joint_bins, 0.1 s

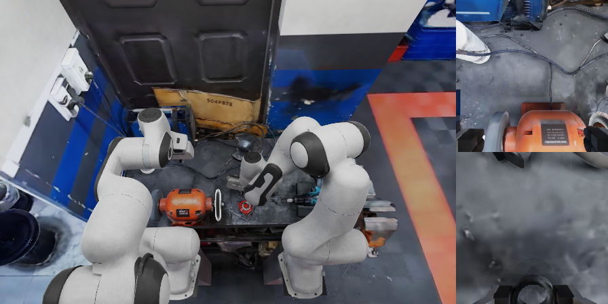R joints -5 24 30 -155 -28 167 109, 290 -49 27, -16 4 -99, -24 -97 0, 31. L joints 1 -39 0 -160 1 120 46, 322 267 319, -1 2 -100, 0 -100 -2, 78. Camera -143 24 1181, 50 1 -87, -1 -100 -2

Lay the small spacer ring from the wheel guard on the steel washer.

128 128 128 128 129 128 127 77 128 128 128 128 128 128 128 255
